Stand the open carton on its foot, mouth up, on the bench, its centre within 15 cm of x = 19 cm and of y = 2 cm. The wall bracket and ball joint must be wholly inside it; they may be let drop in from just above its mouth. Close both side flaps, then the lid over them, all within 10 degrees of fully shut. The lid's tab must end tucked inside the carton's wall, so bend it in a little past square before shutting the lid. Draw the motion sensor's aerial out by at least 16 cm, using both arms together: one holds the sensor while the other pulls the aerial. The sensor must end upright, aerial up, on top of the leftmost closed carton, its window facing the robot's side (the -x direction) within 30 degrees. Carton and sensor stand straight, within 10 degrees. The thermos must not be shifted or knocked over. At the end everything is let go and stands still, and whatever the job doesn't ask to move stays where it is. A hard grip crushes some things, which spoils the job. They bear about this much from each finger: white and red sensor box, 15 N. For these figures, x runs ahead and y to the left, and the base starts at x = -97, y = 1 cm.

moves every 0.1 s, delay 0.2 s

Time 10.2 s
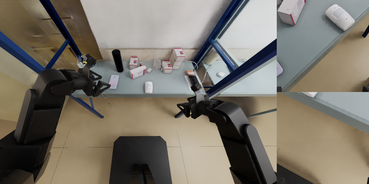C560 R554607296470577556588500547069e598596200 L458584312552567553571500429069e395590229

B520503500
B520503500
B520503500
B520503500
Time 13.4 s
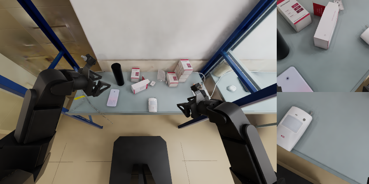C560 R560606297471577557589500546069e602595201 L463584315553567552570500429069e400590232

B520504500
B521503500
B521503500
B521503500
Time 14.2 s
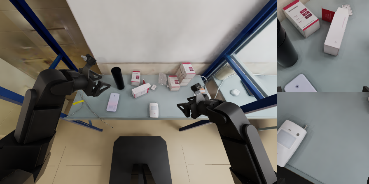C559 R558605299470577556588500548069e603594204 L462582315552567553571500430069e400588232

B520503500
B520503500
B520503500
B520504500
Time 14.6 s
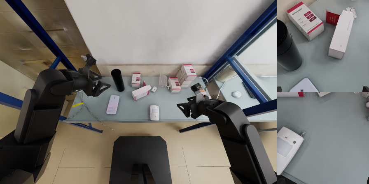C559 R559607299470577556588500547069e603596203 L462584315552567553571500430069e400590232

B520504500
B520504500
B520503500
B520503500
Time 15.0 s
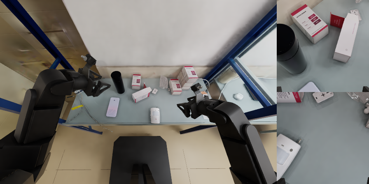C559 R559606298470577556588500547069e603595202 L462583314552567553571500430069e400589231

B520503500
B521503500
B516503500
B511502500
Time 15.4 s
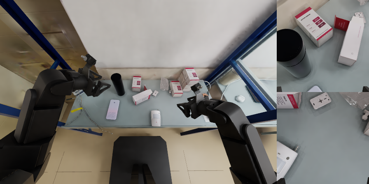C560 R556612298471577556589500546069e599601201 L460589315553567552570500429069e397595233

B506502500
hold
hold
hold
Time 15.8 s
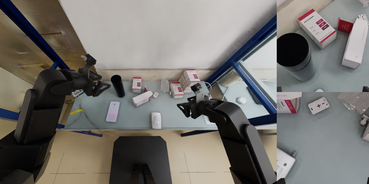C559 R558605298470577556589500546069e601594202 L461582315553567552570500429069e398588233

R491510497495503498513
R482521494489505496513
R469524493487505498507
R469523497488505497500e473518519
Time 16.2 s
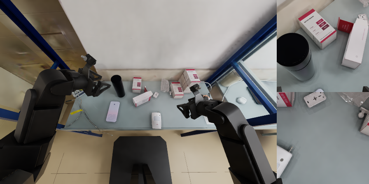C559 R556609296477583551590499543081e598595204 L461582315553567552570500429069e398588233

R471524497487506497500e477514519
R472526495487505496500
R474521497490504498500
R479517498491503500500
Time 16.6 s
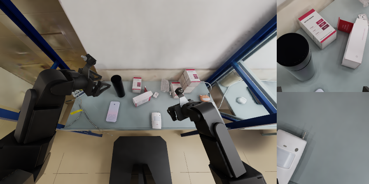C559 R547618293487592537594500534081e590600210 L461582315553567552570500429069e398588233

R486514500493503498500e537490544
R490513500494499495500
R492514498494499494500
R488515497493500495500e532475572
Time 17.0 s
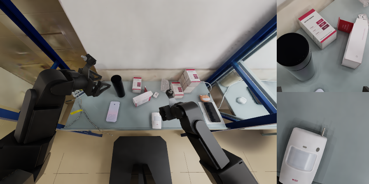C559 R540624292489596527596503527081e593599223 L461582315553567552570500429069e398588233

R488514498493499495500e520475571
R491514500494499495500
R486520496490501495500
R481526493486505494500e481480570
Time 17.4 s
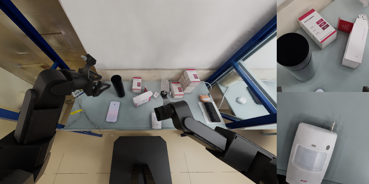C559 R535628291493598519597502525081e603591249 L461582315553567552570500429069e398588233

R489514504495500493500e484485550
R494504509501499497500
R496503498
R496502497
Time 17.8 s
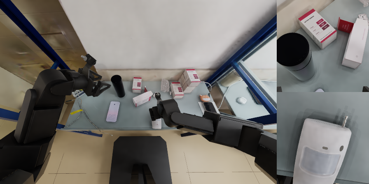C559 R531634290499600507598499520081e600585266 L461582315552567552571500429069e398588233

R496502497
R496502498
R497502498
R498501499
hold
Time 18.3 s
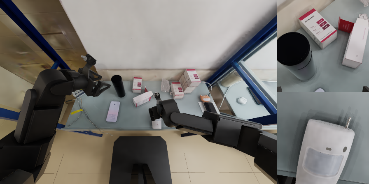C559 R531634290499600507598500520081e599586266 L461582315553567552570500429069e398588233

hold
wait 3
R500507499496505500500
R501514499492511500500
R500523497488516499500
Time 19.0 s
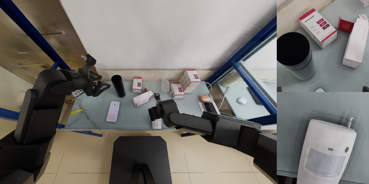C559 R530635290500600507598499519081e598587265 L461582315553567552570500429069e398588233

R501526500487519499500e488504506
R501526502491513499500e491503504
R504522508498506498500
R502518505499503500500
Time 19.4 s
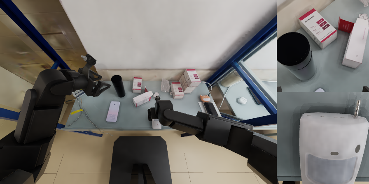C559 R530646287500600490600500498081e594589265 L461582315553567552570500429069e398588233

R501516501
R501513497e500498504
R501508500e501494510
R503501506
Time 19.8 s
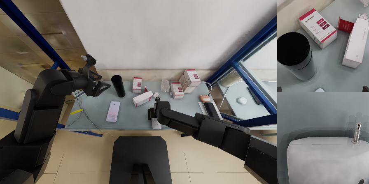C559 R530653287498599489600501494081e593591263 L461582315553567552570500429069e398588233

R504498510
R504499508
R504499507
R504498506500501500460e503494509
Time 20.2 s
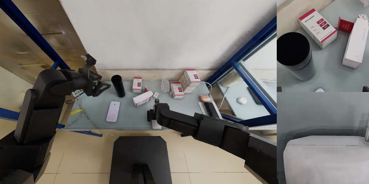C559 R530654287500599489600500496081e592590265 L461582315553567552570500429069e398588233

R503498505500501500460e503494509
R504495509501500499460
R503495508501500500460
R502497506501500500460
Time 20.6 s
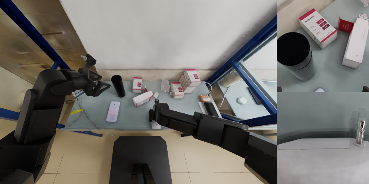C559 R529654287499599488600500495061e592590266 L461582315553567552570500429069e398588233

R503498503501500500460
R503499502
R503500500
R500499500
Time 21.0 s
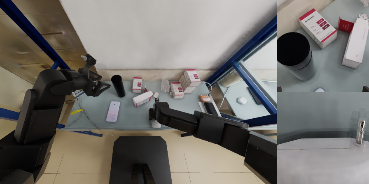C559 R530654288499599489600500495061e592589267 L461582315553567552570500429069e398588233

hold
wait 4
R500486500505499501490
R500471501511498501490
R496453507520495503490 Le487488502
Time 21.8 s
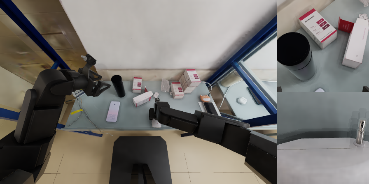C559 R530652288499600490600500494061e594588267 L461582315553567552570500429069e397588233

R491444511524494505490 Le483485503
R483447521528493506490 L497501498499501503500
R478454531531492506490 L499497501
R475461537530493505490 L501497501
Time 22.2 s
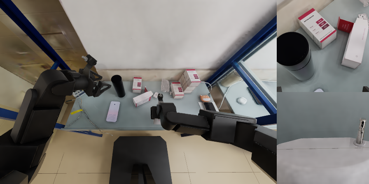C559 R529633294496597524600504501061e596584271 L461583315552568552570501429069e395586233

R474464538530493505490e491514488 Le486487502
R469464541531493506490e488520481 Le485485502
R473473536527497507490 L498502498
R475482538527496504490 L509501513502504496460
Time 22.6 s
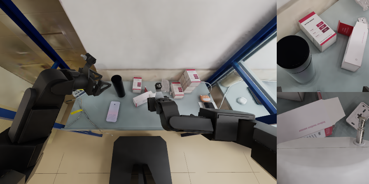C559 R520615313485574565599507515061e595584272 L461582316552567552570500429069e394584235

R475480547528497505490 L519502525504509493460
R473491549524498504490 L527508546504513489468
R472498551522498503490 L533513557504516486489
R471504553521499502490e467514500 L534517565503516486500
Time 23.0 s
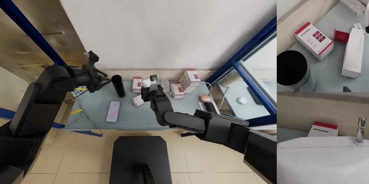C559 R509604330474539588596504527061e590589269 L469579322566558549558503419023e395582244

R473503557522499502490e463511505 L533519565502516486500
R481508550513501501490 L530520559500513489500
R489514541502503499490 L528523553499509491500
R496504527501503499490 L529524537497503495500
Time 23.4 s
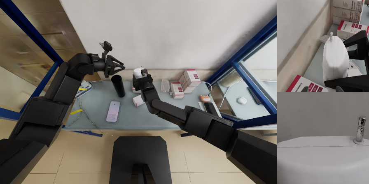C559 R498604348468512594595501533061e580592271 L485581344586539532534504406023e405582264

R497498513 L531527524495499499500
R496501501 L520520509496499500500
R496502500 L507510505497499499500
R496502500 L497504504
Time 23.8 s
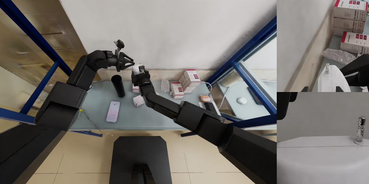C559 R498604355470511595595499530061e576591274 L497587353589536528529502404023e416582276

R497502500 L495505505
R499502499 L495505504
L496505504
L497505503
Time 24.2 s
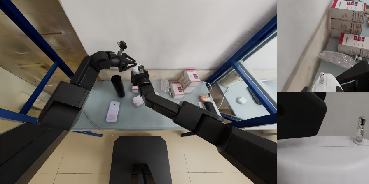C559 R497604355470511595595500530061e575591274 L497587353589535528529501404023e417582277

L497503501
L497502501
L497502501
L498501501
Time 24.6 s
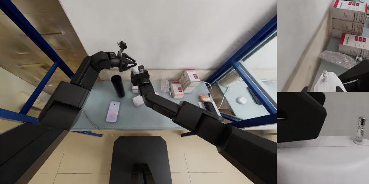C559 R497604355470511595595500530061e575591274 L497588354589536528530500405023e417582277

hold
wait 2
L506502501499503500500
L513503501499507500500
L518501504500506500500
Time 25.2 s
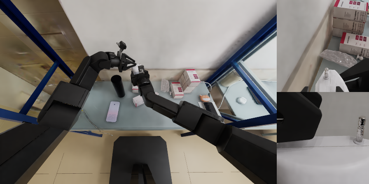C559 R497604355470511595595500530061e575591274 L496589354589536527529500404023e417581278

L522500504500503499500
L523500499499502498500
L519501498
L513500499
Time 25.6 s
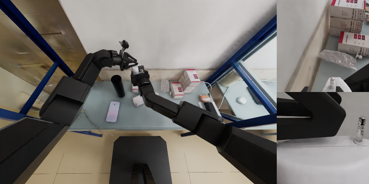C559 R497604355470511595595500530061e575591274 L501589356590537523525500403023e419579281

L512499499
L511498499
L511497498
L510498498
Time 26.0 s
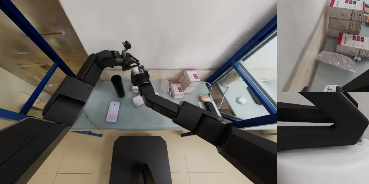C559 R497604355470511595595500530061e575591274 L502589356590537523525500403023e421579282

L510498498
L510498498500502499477
L510498498500502499477
L507498499500501499489
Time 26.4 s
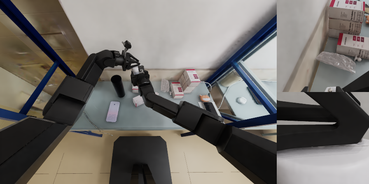C559 R497604355470511595595500530061e575591274 L502589356590537523524500403011e421579282

R497500499 L503498500
R498500499 L503498500
R498499499 L503498500
R498499499 L503498500
R498499499 L503498499
R498499499 L502499499
R498500499 L502499499
R498500499 L502499499
R498500499 L502499499
R498500499 L502499499
R498499499 L502499499
R498500499
R498500499
R498499499
R498499499
R498500499
R498504499 L501495499
R498508499 L501491500
R498515499 L501483499
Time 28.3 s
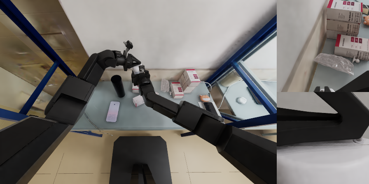C559 R498604356471511595596499529061e575591274 L504589356590537522524499403003e422579282

R499522498 L502474499
R499530498 L503465498504502499497
R500539496495501499490 L503456498505502498497
R502548495493501498490 L504449497506503496497
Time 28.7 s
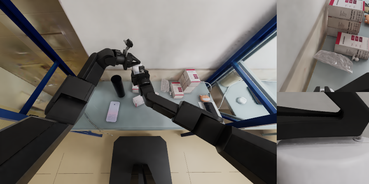C559 R497603357470504595595500530061e574592273 L503588357588541523527495404004e422579283

R505557493491501496490 L506442497508504495496
R506557493492501495490 L507448496509504497496
R500535496497500498490 L502472496504502500497
R495523499 L499485495
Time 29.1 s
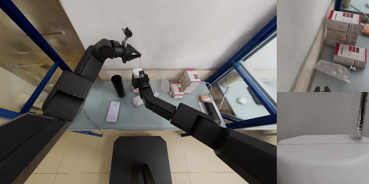C559 R499618356471510595596499529061e572594271 L504572357590537523525498403003e421576285

R494524498 L499486496
R495522498 L499490496
R495520497 L499495495
R495517497e490505494 L499497495502501500540
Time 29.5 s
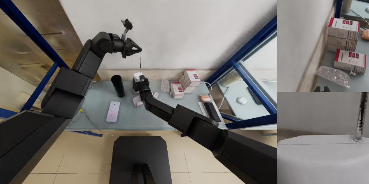C559 R499624357471509595596500530061e570595270 L504569357590537523525498403003e421574287

R495515497e491505494 L499497495502501500540
R501511499 L497500496501501502533
R513507505500504498490 L495503498500500502512
R517505507500504498490 L494502500
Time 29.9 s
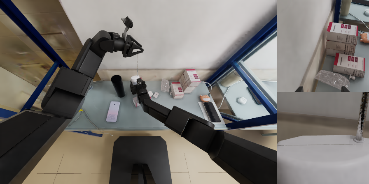C559 R492629354466511593594502534061e567596269 L506567356591535522524499403042e421574287

R515504506500504498490 L494502500
R514503506500504498490 L493503501
R514503506500503498490 L494503501
R510503504 L497502500
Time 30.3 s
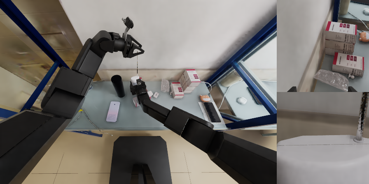C559 R494629354468510594595501532061e567597268 L505567356591536522524500403043e421574287

R507502503 L499502500
R506501502
R505501502
R504501501
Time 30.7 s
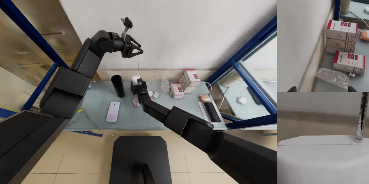C559 R495629355469511594595501531061e567597268 L505567356591536522524500403043e420574287

R503500501
R502500501
hold
hold
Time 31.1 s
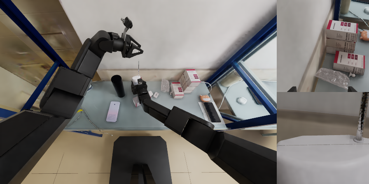C559 R496630355469511595595500531061e567596268 L505567356591536522524500403043e420574287

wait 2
R500501500500500500535 L494498499
R500501500500500500535 L488496497
R500501500500500500532 L477491494
R500502500500500500511 L471488491
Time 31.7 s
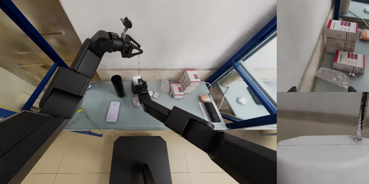C559 R496630355469511595595500531084e567596268 L502567356590536522524499403043e418573286

R502499494 L472492488500499503531
R503496488 L477499484498498506531
R505490476 L488508476497497509519
R503487466 L493513471496497512500
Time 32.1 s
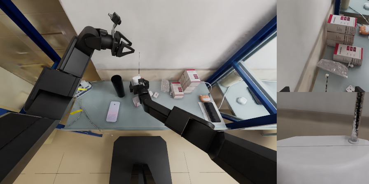C559 R498629355471511595596498529094e569597267 L491564352588541523526499403071e410571282

R501485463500496501500 L498515467496498512500
R498484464499493500500 L501514468496498512500
R498482469499483493500 L501515469496498512500
R499483471499474487500 L501515470497498513500
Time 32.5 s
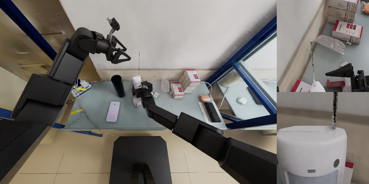C559 R502626344469513594595497531094e579596263 L487569343578557526534497406073e405572277

R505486480499471483460 L499516470496498513500
R507480493501471483460 L500516469496498512500e484489494
R508484498501471484471e538459527 L500516471496498512500e482484497
R512493497499471483492e532458525 L496516470496498515500
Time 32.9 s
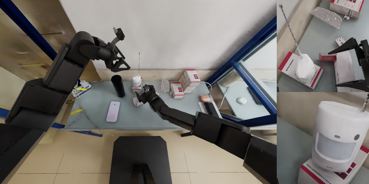C559 R505625335442529576574480564060e596586267 L487575334566571526540496409073e401572274

R520503501498473483500 L500508474498498513500
R522504507499473482500 L503508473498499511500e493486506
R526508514499474481500 L504506482498500506500e490481507
R526510512499474481500 L500499493501502504500
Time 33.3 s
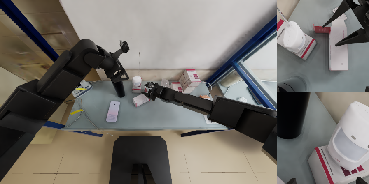C559 R510624333424547545533469589051e607569278 L485582323550584523546497411073e397568273

R527512512499474480500 L501493502
R526512511498474480500 L502495501e493482508
R523511513499475480500 L502496500e491478509
R514508511499473482500 L498496501
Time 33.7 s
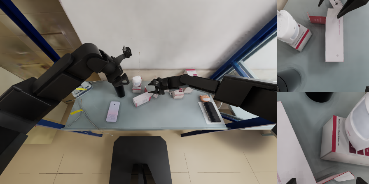C559 R522629335428568513488469594051e605554291 L485583321548585523546498411073e395563275

R513508508498472482500 L502497500
R517509510498473480500 L504499499
R518509510498473480500e451479528 L503500499e494482507
R517509509498473480500e447483524 L502500500e493479508
